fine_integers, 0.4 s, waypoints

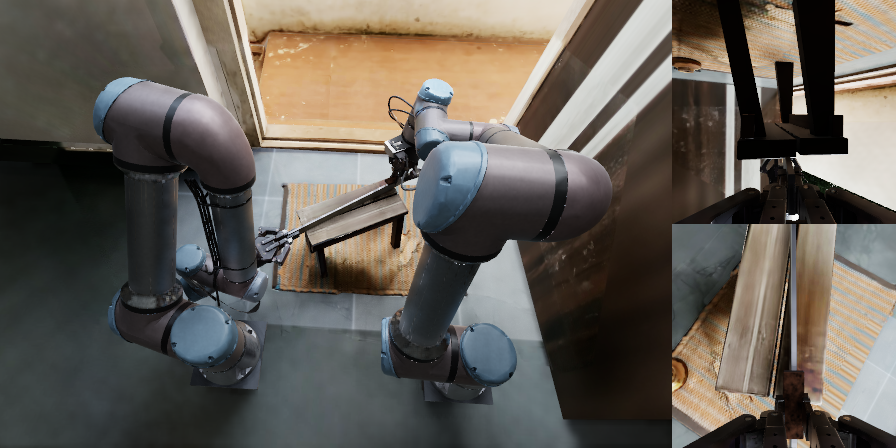R 517 -135 254, -9 14 -99, 83 55 0, 18. L 327 154 222, 58 -81 -1, 81 58 0, 7. Camera -133 19 1153, 47 2 -88, 6 -100 1
51740,-13528,25440,-14139,-26371,-1263,1780,32690,15427,22156,7437,14457,-7421,740

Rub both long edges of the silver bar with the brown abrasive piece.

43614,-1276,25651,-13628,-25413,-2094,0,32686,15420,22165,7443,14450,-7418,38
